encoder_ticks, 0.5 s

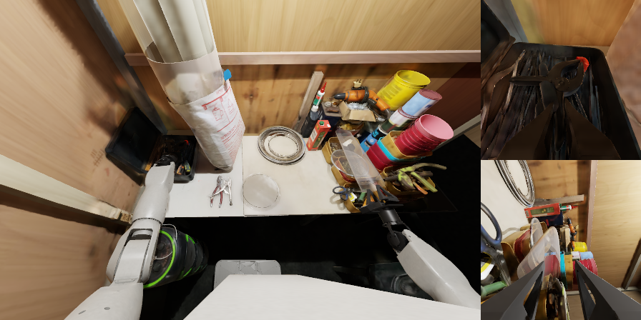R joints 36 -45 -8 90 40 11 -30, 445 -556 217, 100 4 1, -1 -11 99, 50. L joints 18 21 -2 -55 18 20 5, 743 459 96, 81 7 -58, 9 -100 0, 16. Torso joints -97. Base. Head 0 56. Camera 160 59 872, 56 0 -83, 0 -100 0
2455,1533,1953,3071,2502,2174,1707,50,2253,2290,2021,1418,2257,2274,2110,16,-97,0,0,2048,2048,2682

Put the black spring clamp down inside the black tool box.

2455,1520,1950,3030,2533,2185,1670,50,2254,2290,2019,1415,2255,2276,2110,0,-97,0,0,2048,2048,2682
